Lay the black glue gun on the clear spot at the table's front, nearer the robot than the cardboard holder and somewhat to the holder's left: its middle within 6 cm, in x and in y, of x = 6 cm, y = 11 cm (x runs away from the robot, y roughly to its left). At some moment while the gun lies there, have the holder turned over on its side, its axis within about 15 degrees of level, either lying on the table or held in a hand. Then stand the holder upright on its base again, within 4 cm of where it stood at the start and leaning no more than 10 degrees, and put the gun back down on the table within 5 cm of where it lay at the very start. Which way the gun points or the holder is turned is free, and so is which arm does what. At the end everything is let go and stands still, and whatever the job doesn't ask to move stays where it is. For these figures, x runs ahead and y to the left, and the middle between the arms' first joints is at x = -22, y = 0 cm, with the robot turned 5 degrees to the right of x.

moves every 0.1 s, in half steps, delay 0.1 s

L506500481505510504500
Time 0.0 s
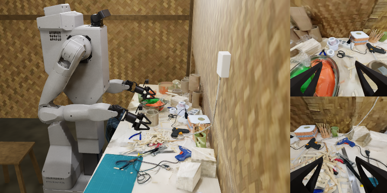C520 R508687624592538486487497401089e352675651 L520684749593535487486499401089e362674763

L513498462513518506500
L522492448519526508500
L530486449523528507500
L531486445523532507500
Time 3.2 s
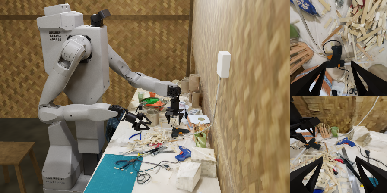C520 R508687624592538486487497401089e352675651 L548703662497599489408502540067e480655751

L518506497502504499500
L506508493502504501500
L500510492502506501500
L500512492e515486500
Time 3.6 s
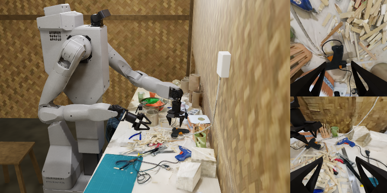C520 R508687624592538486487497401089e352675651 L550706662496600492410500543067e483653749

L502512494500504500500e516484503
L508506500502504501500
L517500507
L510500501
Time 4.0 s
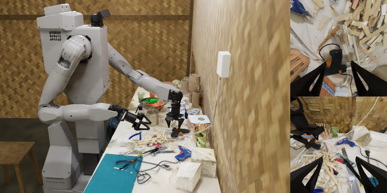C520 R508687624592538486487497401089e352675651 L549709660494600493411499546067e484652749

L504498499
L502496499
L504496499
L504498499
hold
L506518502
L508534502
L506538502
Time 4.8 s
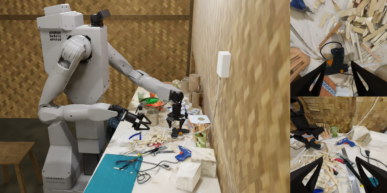C520 R508687624592538486487497401089e352675651 L551711661496600493411500546067e484652748

L501522498500502500500
L495518494
L497518495e503496497
L495520494e503496497
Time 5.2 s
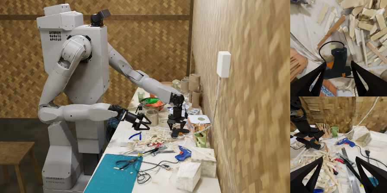C520 R508687624592538486487497401089e352675651 L552716661496600493412500547067e483652747

L498516499
L502514501
L499514498
L497514495
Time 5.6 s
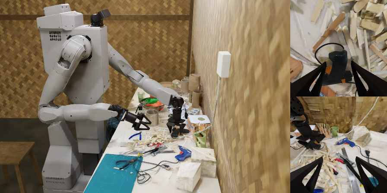C520 R508687624592538486487497401089e352675651 L551720662496600493412500547067e483652747

L498510493
L497506495500500500460
L497502497500500500460
L497500497500500500460
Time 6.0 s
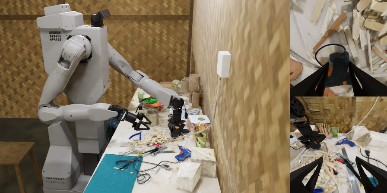C520 R508687624592538486487497401089e352675651 L552721661496600493412500547047e483652746

L499500498500500500460
L498502499499500502460
L499500498500500500460
hold
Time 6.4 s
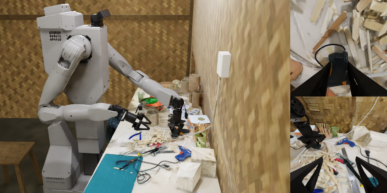C520 R508687624592538486487497401089e352675651 L551721661496600493412500547042e483652746

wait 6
L504492501
L507482504
L507470504
L507460504
L513438506
L516422509
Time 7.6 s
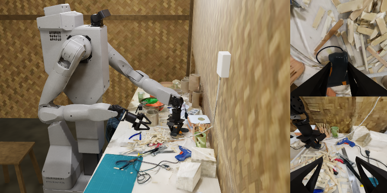C520 R508687624592538486487497401089e352675651 L550717660495600493412499548042e484651747

L514404508
L512394508e540456535
L492398520499502498490e537458557
L478402539501504498490
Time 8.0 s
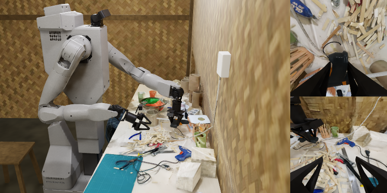C520 R508687624592538486487497401089e352675651 L549700660494600493412499548042e488647752

L463440554501506498490
L455476558501506498490
L450492556501506498490e505480587
L461502540e511472566
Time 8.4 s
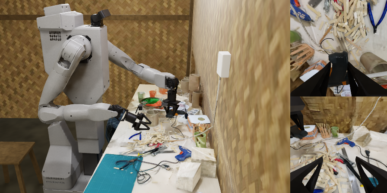C520 R508687624592538486487497401089e352675651 L540689667495600492415500553042e490644765

L470494545502502501490
L480478544498502493490
L452484548499506498490
L463498539e505474554
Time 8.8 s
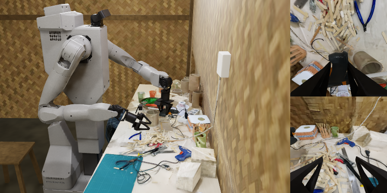C520 R508687624592538486487497401089e352675651 L531688674496600492417501556042e490641777

L463504541502504501490e506468556
L463492547502506499490
L460476549499506496490
L473490540
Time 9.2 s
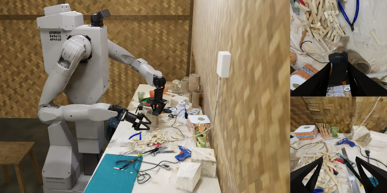C520 R508687624592538486487497401089e352675651 L520690681493600493420499560042e489638787

L467498540501502498490e494478548
L455500545500504500490e492476554
L441494551501508502490
L476488539
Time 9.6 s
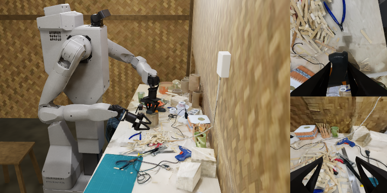C520 R508687624592538486487497401089e352675651 L510690689492600494423498563042e487636796

L472494538501502496490
L454498542501504498490
L439496549500506500490e479478556
L463502541e487478542
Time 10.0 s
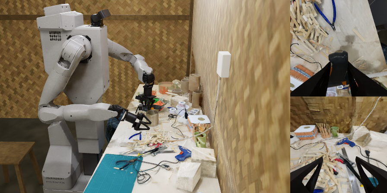C520 R508687624592538486487497401089e352675651 L502689695494600493425500566042e484634804

L467498540502504501490
L470486537497506495490
L446490546499508498490
L461498540
